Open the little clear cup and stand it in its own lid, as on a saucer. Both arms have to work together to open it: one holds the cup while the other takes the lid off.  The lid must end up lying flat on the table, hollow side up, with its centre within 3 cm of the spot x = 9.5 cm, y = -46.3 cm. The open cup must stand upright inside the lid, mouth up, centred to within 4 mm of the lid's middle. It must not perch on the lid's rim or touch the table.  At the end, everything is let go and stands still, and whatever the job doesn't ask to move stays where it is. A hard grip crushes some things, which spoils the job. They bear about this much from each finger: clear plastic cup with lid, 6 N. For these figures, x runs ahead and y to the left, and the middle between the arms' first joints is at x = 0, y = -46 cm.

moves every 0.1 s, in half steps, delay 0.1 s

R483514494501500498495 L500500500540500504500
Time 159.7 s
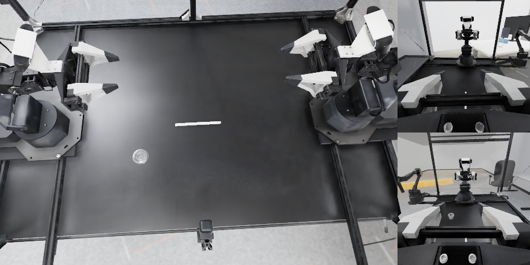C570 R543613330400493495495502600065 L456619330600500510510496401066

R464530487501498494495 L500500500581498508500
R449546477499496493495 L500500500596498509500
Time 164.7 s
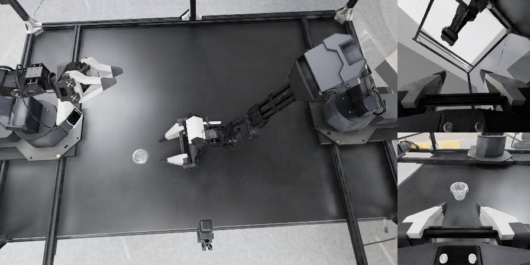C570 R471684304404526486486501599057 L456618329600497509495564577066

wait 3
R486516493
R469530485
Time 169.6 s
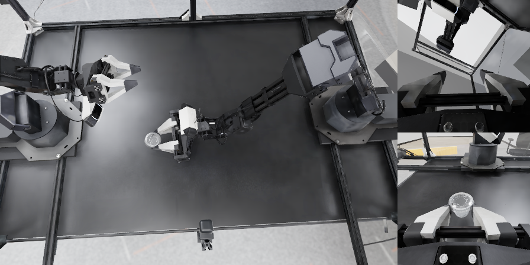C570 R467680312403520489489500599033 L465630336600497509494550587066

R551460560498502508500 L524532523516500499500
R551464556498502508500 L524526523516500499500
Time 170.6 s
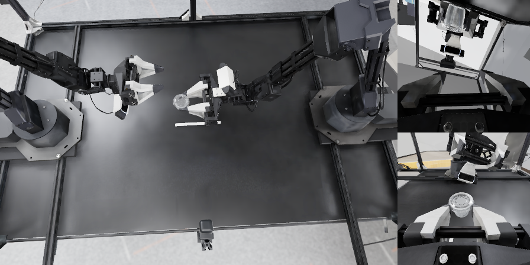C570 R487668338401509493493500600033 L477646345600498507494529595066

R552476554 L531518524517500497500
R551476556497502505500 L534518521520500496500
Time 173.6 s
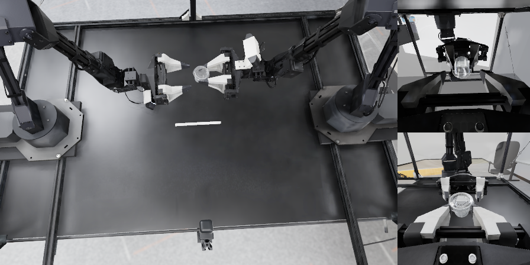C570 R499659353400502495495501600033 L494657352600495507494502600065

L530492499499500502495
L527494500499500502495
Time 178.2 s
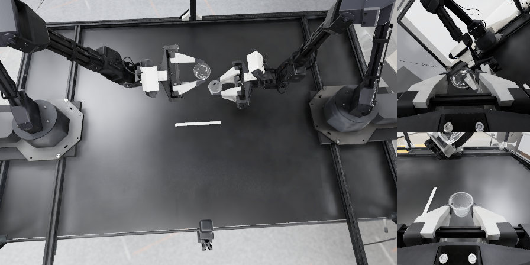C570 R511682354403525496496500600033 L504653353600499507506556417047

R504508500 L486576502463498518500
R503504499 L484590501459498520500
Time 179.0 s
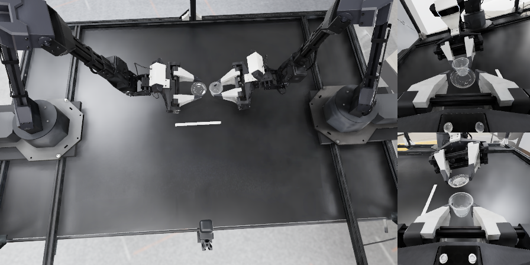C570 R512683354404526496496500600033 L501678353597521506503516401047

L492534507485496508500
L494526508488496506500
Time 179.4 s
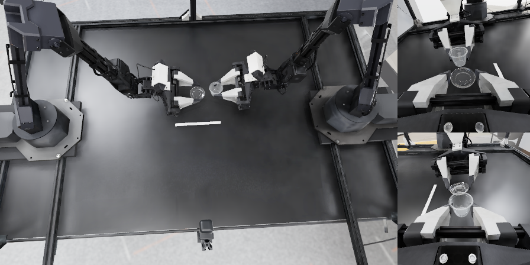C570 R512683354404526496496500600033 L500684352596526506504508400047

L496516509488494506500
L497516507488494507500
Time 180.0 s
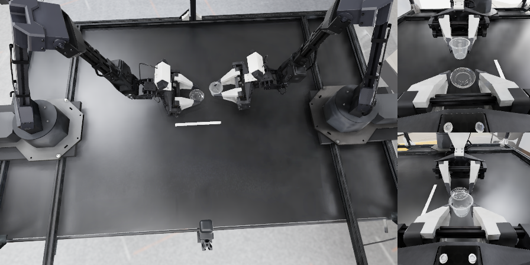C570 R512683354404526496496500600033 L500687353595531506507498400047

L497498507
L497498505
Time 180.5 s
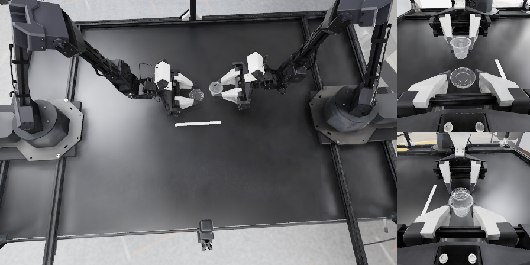C570 R512683354404526496496500600033 L500688353595531507508498400047

hold
hold
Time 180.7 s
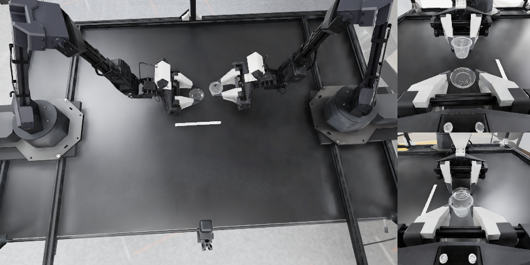C570 R512683354404526496496500600033 L499688354595531507508498400047

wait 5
L500504500
L499512497
L500518500
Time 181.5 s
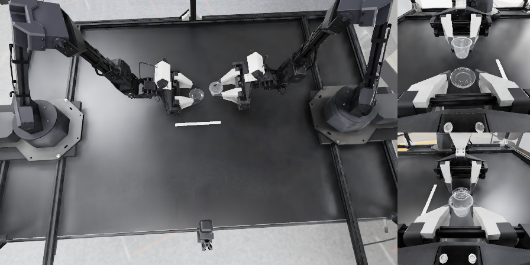C570 R512683354404526496496500600033 L500687353595531507508498400047

L498526499
L500522500
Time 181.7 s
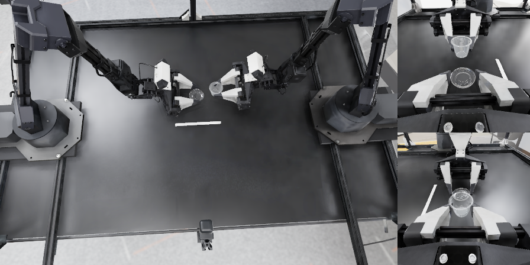C570 R512683354404526496496500600033 L499689353595531506508497400047

L502516501
L502512501502500501517
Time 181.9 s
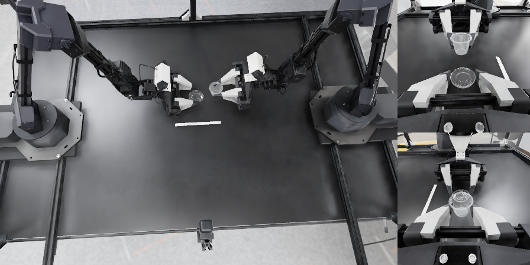C570 R512683354404526496496500600033 L499690353595531506508497400047

L502508501502500501517
L502506501500500500511
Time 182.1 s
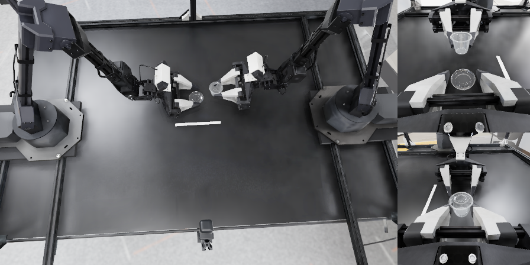C570 R512683354404526496496500600033 L499690353595531507508497400062

L502508501
L502506501
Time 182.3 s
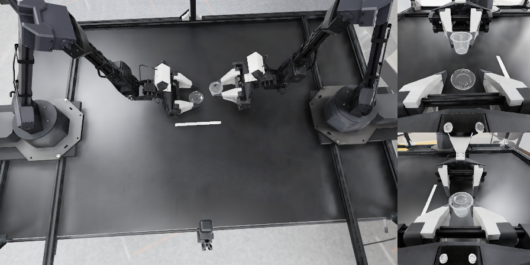C570 R512683354404526496496500600033 L499691353595531507508497400063

L502506501
hold
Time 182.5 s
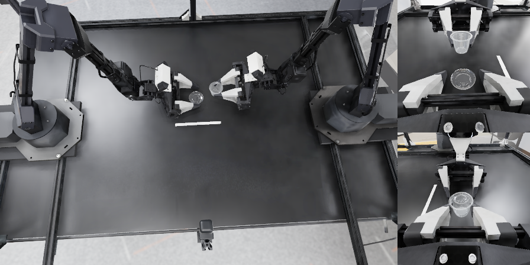C570 R512683354404526496496500600033 L499691353595531506508497400063

L487494498
L476482499
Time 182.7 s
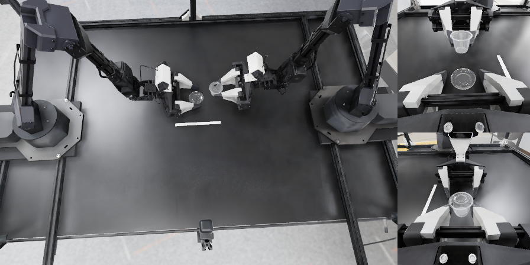C570 R512683354404526496496500600033 L499691353595531506508497400063

R476496495 L450472498
R456494494 L436466498
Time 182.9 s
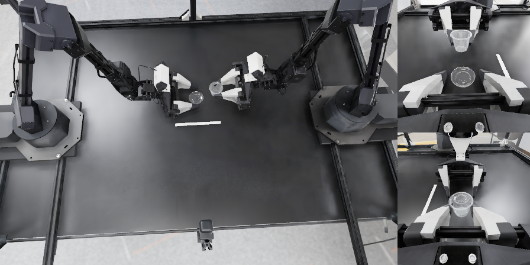C570 R512683354404526496496500600033 L496690353595532506508497400063

R454494493 L447472499
R452496490 L461480497
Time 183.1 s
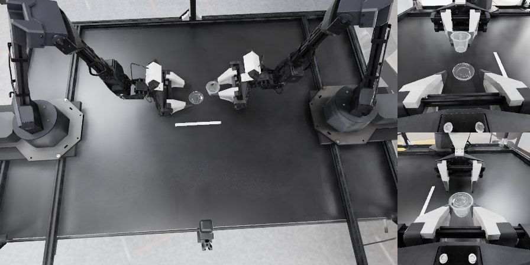C570 R508682354404527496496500600033 L491688353595532507508497400063

R454502493 L471486495
R456504494 L474488494
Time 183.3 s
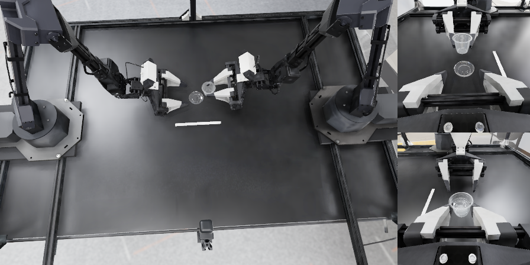C570 R504683354404527497496500600033 L489687353595531507508497400063

R461504492 L478488496
R465502494 L479490497
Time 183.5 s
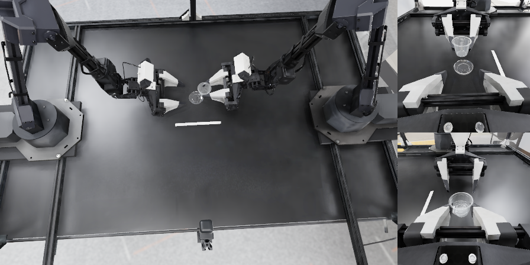C570 R502683353404527497496500600033 L487687353595531507508497400063

R472500493 L483492498
R478502494500498500500 L489492499
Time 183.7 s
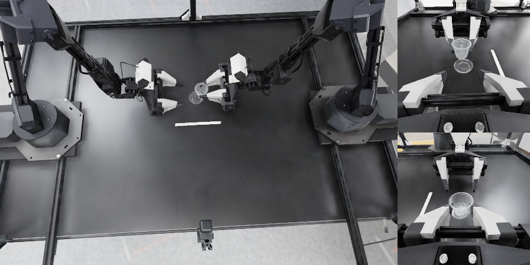C570 R500684353404527497496500600033 L486686353595531507508497400063

R482508496 L492494498
R485512495 L495494497
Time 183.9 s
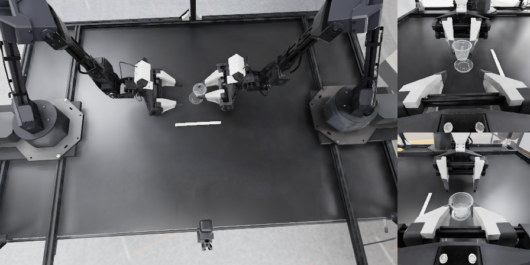C570 R499685353404527496496500600033 L486686353595531507508497400063

R483512494 L495494497
R486504493 L495494497
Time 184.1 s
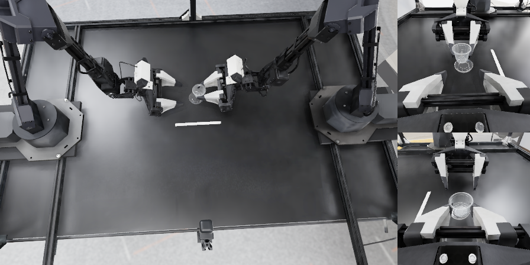C570 R498686353404528496496500600033 L486686353595531507508497400063

R489498495 L496496498
R491496496
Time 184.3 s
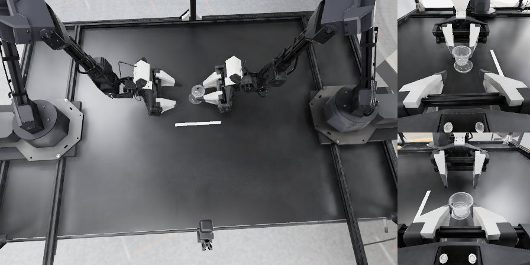C570 R498687353404528496496500600033 L485686353595531507508497400063

R489494495
R489492495
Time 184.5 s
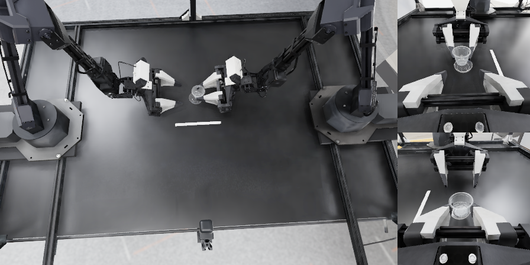C570 R498687353404528496496500600033 L485685353595531507508497400063

R492494494
R494496495
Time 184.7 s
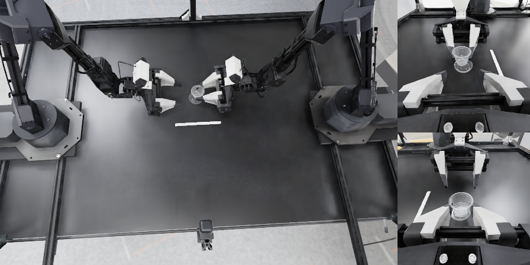C570 R498687353404527496496500600033 L485685353595531507508497400063

R496498498
hold
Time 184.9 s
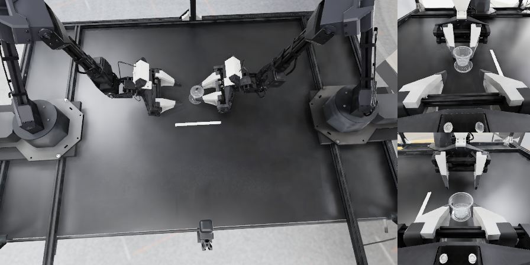C570 R497686352404527496496500600033 L485685353595531507508497400063

hold
hold
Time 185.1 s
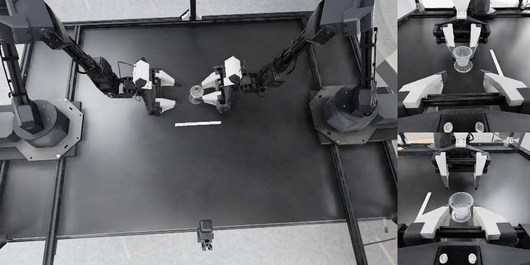C570 R497686352404527496496500600033 L485685353595531507508497400063

hold
R496504498
R495508496
R495508496
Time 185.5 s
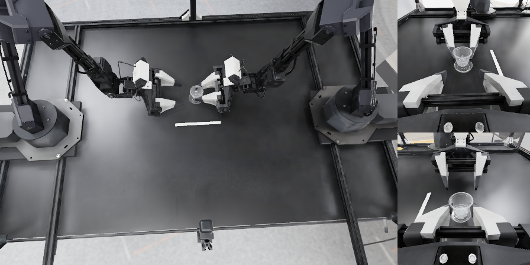C570 R497687352404527496496500600033 L485685353595531507508497400063

R497508496
R498508499
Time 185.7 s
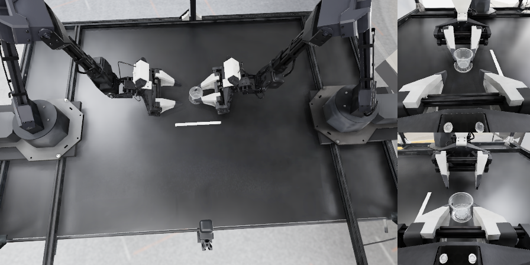C570 R496687352404527496495500600033 L485685353595531507508497400063

R500504500
hold
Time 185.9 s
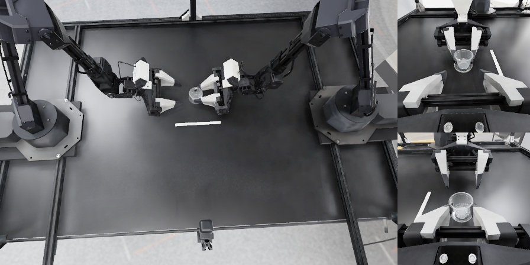C570 R496688352404527496496500600033 L485685353595531507508497400063

hold
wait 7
R502502501499500497524
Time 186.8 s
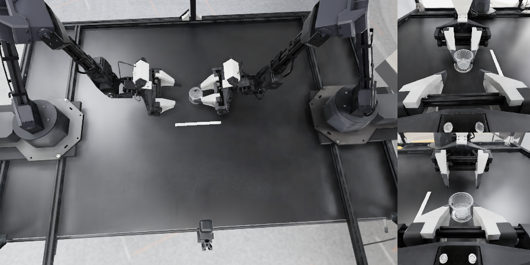C570 R496688352404527496496500600033 L485685353595531507508497400063

R500500500501500498523
R500502500501500498514
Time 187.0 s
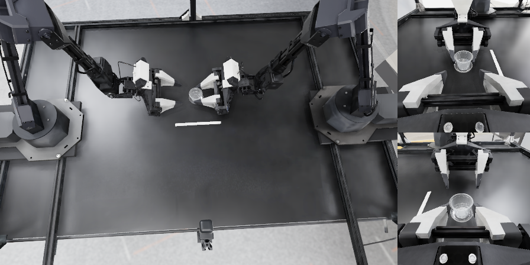C570 R496688352404527496496500600054 L485685353595531507508497400063

hold
hold
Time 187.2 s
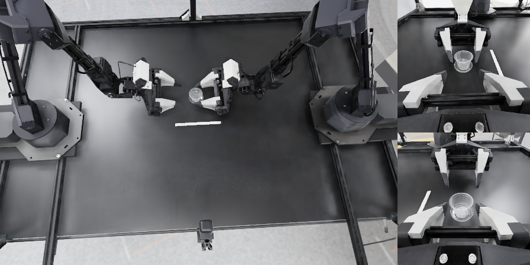C570 R496688352404528496496500600055 L485685353595531507508497400063

hold
hold
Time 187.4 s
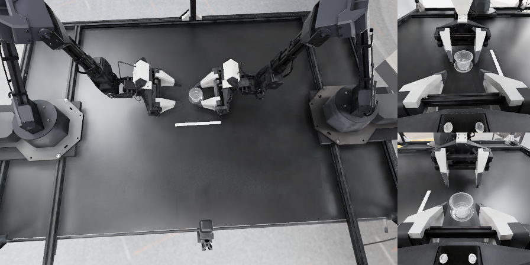C570 R496689352404528496496500600055 L485686353595531507508497400063

R511496501
R521494501
R539488501
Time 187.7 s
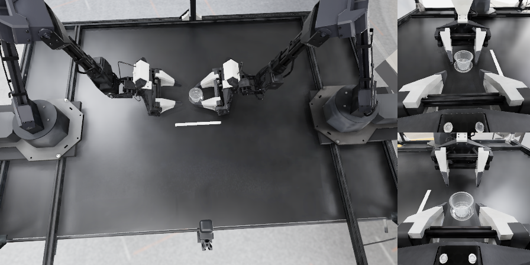C570 R498689351404528495495500600055 L485686353595531507508497400063

R548480506
R538482509
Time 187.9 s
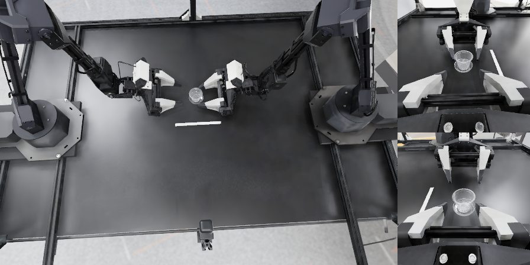C570 R501688351404528495495500600055 L485686353595531507508497400063

R534484508
R530484506
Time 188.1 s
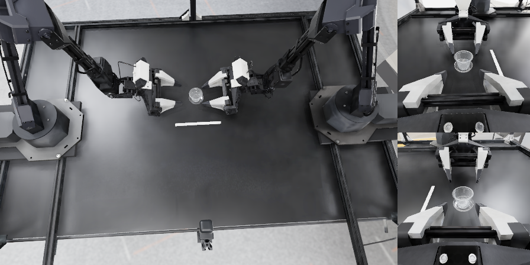C570 R504687351404528495495500600055 L485686353595531507508497400063

R531484504
R529486505
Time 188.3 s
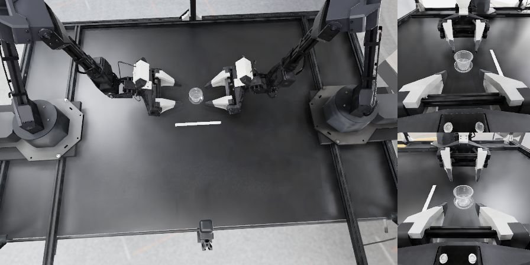C570 R506686351404528495495500600055 L485686353595531507508497400063

R520488505
R522486504
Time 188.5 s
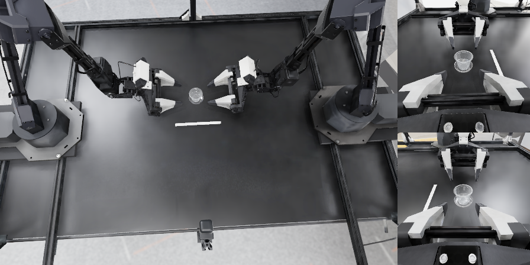C570 R508685352404528495495500600055 L485686353595531507508497400063

R529482505
R524486505
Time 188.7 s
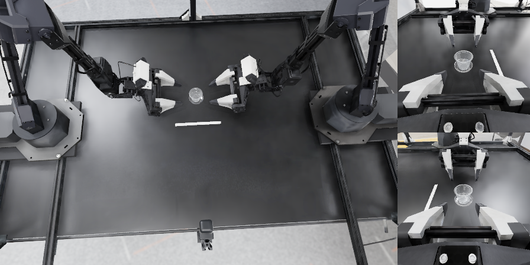C570 R510684352404528495495500600055 L485686353595531507508497400063

R515492505
R507498503
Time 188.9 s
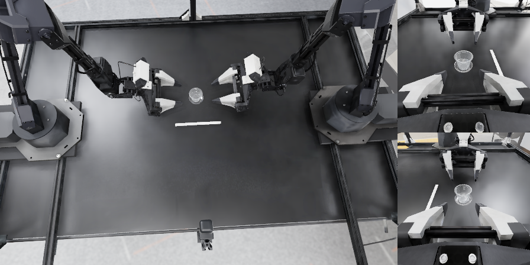C570 R511683352404528495495500600055 L485686353595531507508497400063

R505498503
R505498503
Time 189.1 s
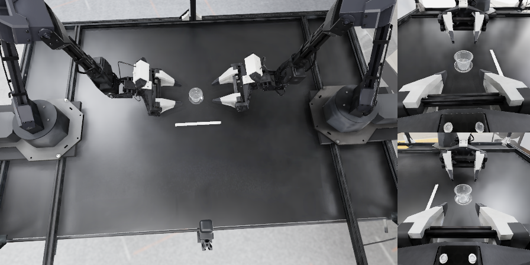C570 R511683352404528495495500600055 L485686353595531507508497400063

R505498503
R504498502
hold
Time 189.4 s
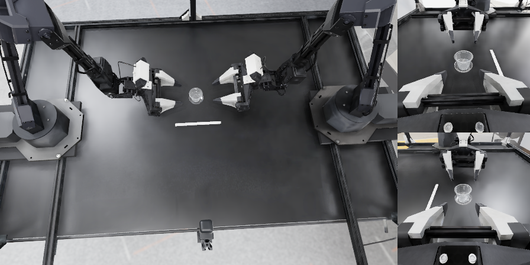C570 R511683352404528496495500600055 L485686353595531507508497400063

hold
hold
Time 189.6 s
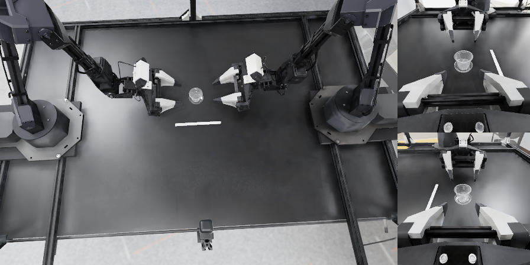C570 R512683352404528496495500600055 L485686353595531507508497400063

hold
hold
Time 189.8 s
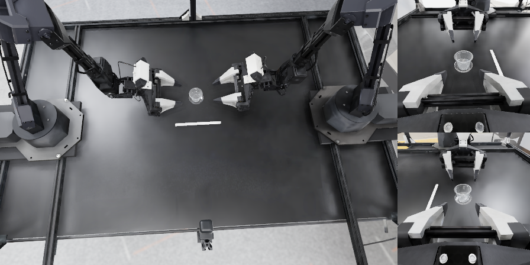C570 R512683352404528496495500600055 L485686353595531507508497400063

hold
hold
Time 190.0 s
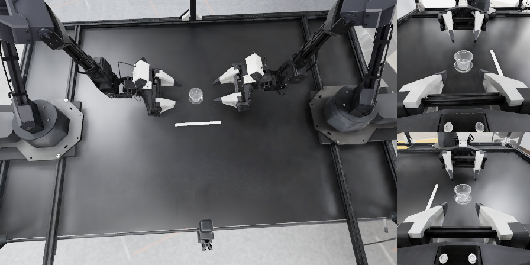C570 R512683352404528496495500600055 L485686353595531507508497400063

hold
hold
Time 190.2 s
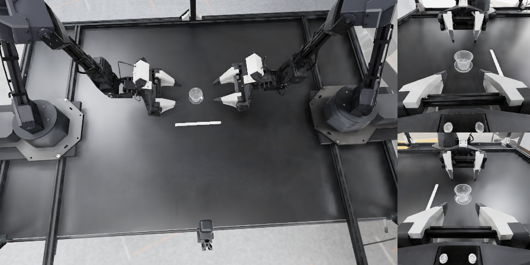C570 R512683352404528496495500600055 L485686353595531507508497400063

hold
hold
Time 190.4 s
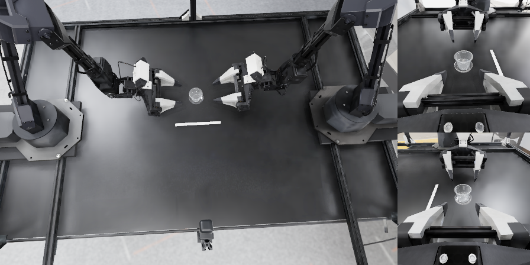C570 R512683352404528496495500600055 L485686353595531507508497400063

hold
hold
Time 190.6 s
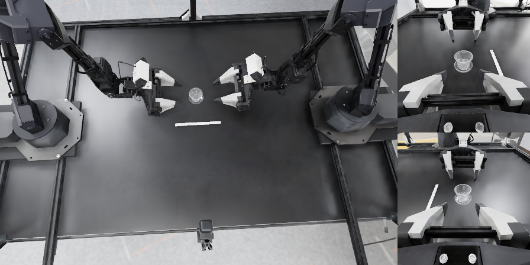C570 R512683352404528496495500600055 L485686353595531507508497400063

done
